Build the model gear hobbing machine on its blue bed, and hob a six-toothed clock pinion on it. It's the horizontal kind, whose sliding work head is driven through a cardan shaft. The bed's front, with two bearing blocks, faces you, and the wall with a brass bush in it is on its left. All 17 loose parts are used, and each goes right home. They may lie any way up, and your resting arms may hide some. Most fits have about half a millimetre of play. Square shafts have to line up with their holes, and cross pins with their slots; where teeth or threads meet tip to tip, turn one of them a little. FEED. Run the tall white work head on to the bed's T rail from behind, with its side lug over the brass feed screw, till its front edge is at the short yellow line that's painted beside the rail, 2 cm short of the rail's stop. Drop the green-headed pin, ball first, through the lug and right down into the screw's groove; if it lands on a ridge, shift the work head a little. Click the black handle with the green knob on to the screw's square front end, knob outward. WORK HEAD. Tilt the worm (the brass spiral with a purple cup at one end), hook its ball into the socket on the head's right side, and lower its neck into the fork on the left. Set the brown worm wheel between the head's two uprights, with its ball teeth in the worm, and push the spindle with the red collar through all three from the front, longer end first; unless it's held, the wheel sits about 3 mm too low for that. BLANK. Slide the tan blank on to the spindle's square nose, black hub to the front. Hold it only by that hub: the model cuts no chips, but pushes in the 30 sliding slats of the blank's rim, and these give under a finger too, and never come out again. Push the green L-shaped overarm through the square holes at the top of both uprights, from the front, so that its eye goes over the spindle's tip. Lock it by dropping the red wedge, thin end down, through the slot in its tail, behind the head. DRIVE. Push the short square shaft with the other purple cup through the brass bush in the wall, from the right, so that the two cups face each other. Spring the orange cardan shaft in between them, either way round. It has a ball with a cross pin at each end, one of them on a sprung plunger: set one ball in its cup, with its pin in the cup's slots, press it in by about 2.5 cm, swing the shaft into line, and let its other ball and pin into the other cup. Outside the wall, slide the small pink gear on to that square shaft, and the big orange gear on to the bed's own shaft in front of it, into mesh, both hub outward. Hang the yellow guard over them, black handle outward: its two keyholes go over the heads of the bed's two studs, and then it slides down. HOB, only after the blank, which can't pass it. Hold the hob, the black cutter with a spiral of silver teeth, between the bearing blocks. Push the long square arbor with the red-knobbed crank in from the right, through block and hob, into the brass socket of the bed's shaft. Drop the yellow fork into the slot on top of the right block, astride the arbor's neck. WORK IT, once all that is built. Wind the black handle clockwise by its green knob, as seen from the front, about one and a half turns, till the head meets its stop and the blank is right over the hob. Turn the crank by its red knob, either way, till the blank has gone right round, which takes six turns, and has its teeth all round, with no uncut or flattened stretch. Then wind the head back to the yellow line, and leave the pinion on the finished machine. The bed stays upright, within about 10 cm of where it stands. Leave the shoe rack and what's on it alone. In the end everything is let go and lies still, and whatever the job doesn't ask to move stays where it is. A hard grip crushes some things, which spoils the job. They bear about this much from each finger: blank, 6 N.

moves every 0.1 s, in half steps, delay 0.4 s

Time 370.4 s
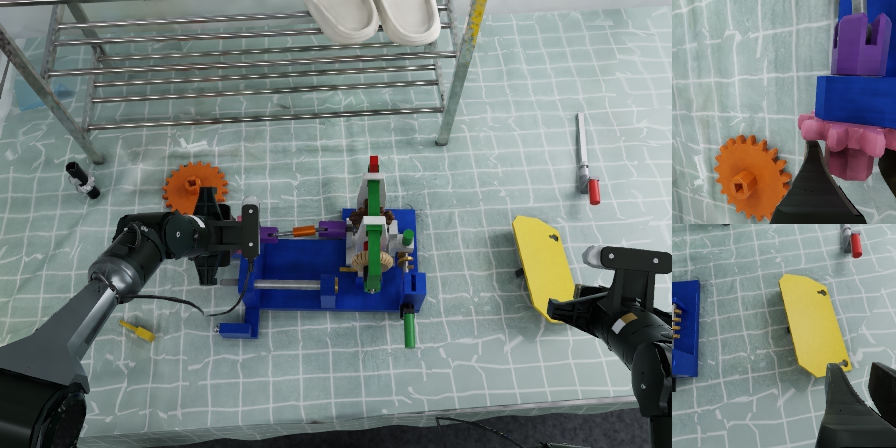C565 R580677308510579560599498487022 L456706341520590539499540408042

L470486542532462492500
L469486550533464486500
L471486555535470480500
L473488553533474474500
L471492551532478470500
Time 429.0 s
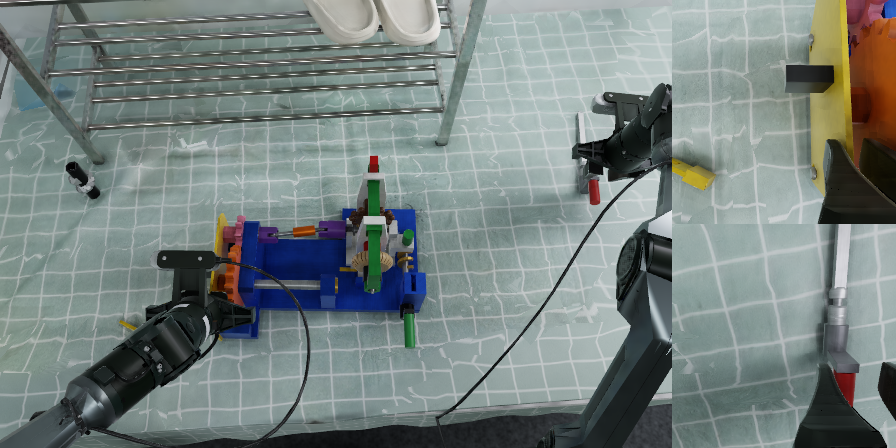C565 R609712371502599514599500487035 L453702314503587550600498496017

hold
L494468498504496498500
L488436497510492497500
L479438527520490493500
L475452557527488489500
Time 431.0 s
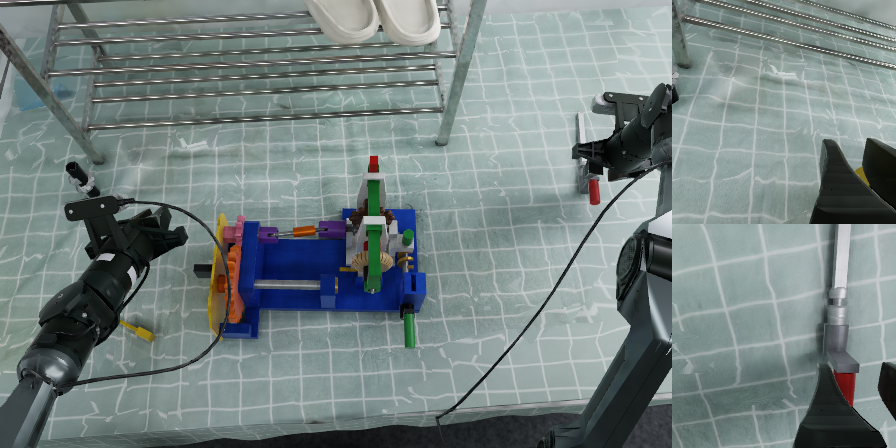C565 R609712371502599514599500487035 L432688344515553584596472500021

L470422581551484487500
L464426578549478491500
L454436572544470496500
L448444567540466500500
L443456559534460504508
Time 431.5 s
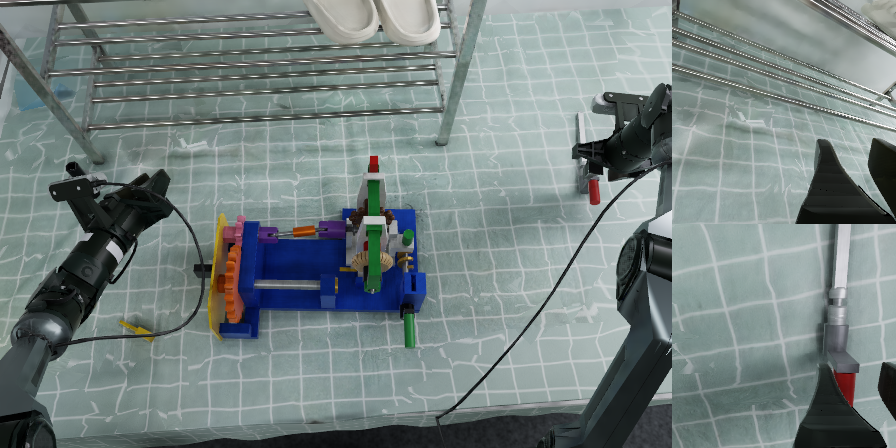C565 R609712371502599514599500487035 L431681357526529592589455489028

L439464553528456505508
L438480543520454507500
L436490537516452509500
L438504527509450511500
L441512519505450512500
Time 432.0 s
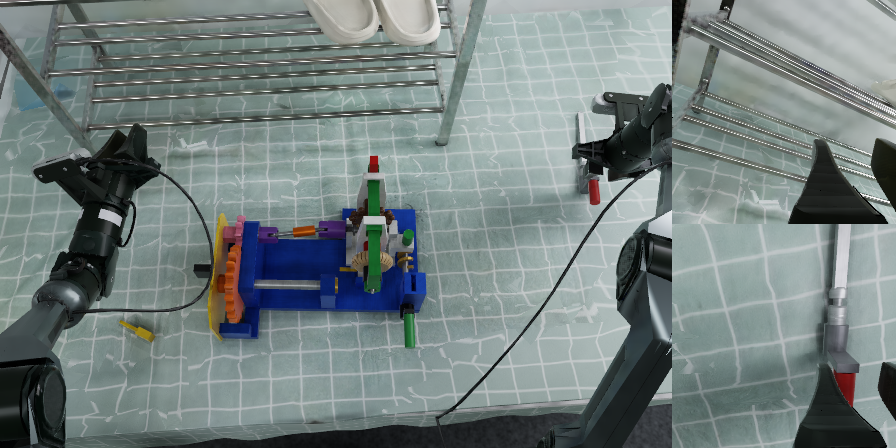C565 R609712371502599514599500487035 L422673370506506600590457497034

L443522509497450512500
L446528501493452512500
L450536493489452509500
L453542487485452509500
L459550482481454509500
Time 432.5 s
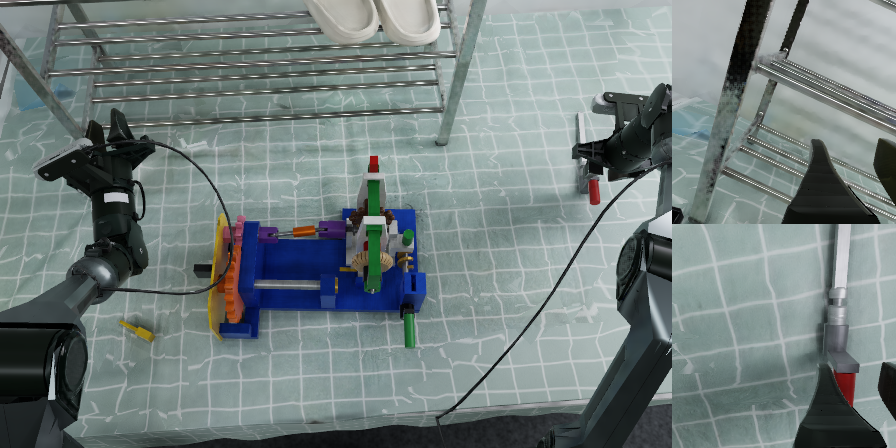C565 R609712371502599514599500487035 L411676377475501597590464524036

L463554476479458509500
L469554472477462509500
L475548473478466507500
L481538475482472505500
L485528477486476505500
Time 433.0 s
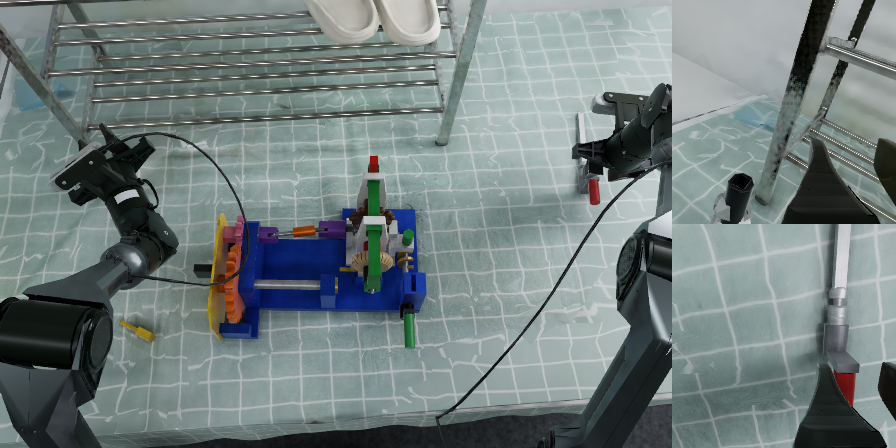C565 R609712371502599514599500487035 L403686375447509584581475553036

L489522481488482503500
L491516485490484503500
L493514488492486504500
L493512488494488504500
L493512488494488504500
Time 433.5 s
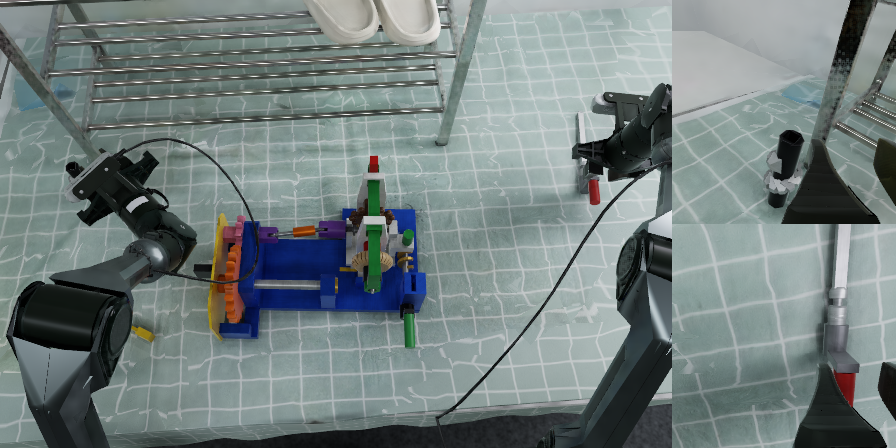C565 R609712371502599514599500487035 L401696370433520571570487570036

L493510488496488504500
L495508490496490504500
L494502494498492504500
L494498496500494502500
L494496498502494502500
